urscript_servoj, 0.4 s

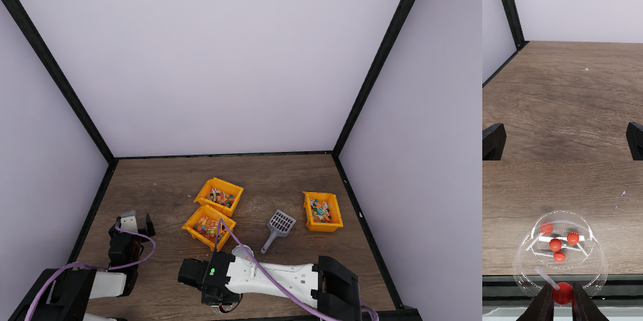R joints 73 102 79 -65 0 74, 97 10 89, 1 2 -100, -3 -100 -2, 12. L joints -4 89 13 62 -16 -2, 361 331 97, 95 21 -23, 20 -98 -5, 87. Camera -55 -30 873, 66 -5 -75, -5 -100 1
servoj([1.2673, 1.7720, 1.3727, -1.1302, 0.0041, 1.2942]) # right
rq_move(219) # right
servoj([-0.0722, 1.5495, 0.2203, 1.0866, -0.2713, -0.0316]) # left
rq_move(1) # left

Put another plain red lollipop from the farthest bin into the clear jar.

servoj([1.2612, 1.7959, 1.2246, -0.9307, 0.0037, 1.2792]) # right
rq_move(228) # right
rq_move(0) # left
